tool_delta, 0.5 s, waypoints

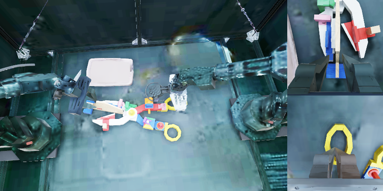R 135 756 283, -1 100 0, 8 0 -100, 0. L -209 719 255, 36 93 -4, -17 3 -98, 27. Camera 795, -1 93 37, 100 1 0

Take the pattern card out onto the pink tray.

R500500500 L490508514497498499501
